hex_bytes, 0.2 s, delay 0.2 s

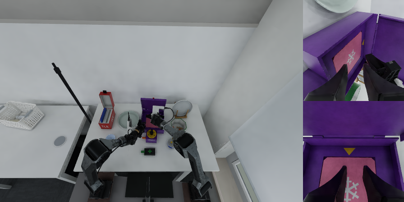R 40 851 591, -1 74 67, 100 4 -3, 24. L -42 843 498, 38 50 78, 3 -85 53, 23. Camera 934, 1 75 66, 100 -2 0

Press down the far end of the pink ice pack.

8008008007FA8087F0B81800800800800800800B98
